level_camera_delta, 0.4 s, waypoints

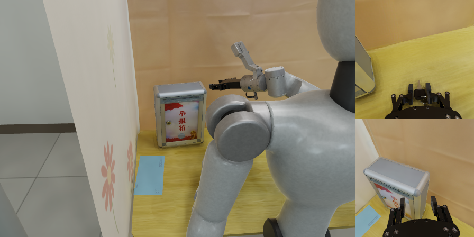R 155 468 945, -60 37 71, 76 0 64, 49. L 202 783 963, 16 48 86, 98 0 -18, 23. Camera 804, 0 55 83, 100 0 0

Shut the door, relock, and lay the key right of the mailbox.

R500500500500500500501 L498499502501500500515
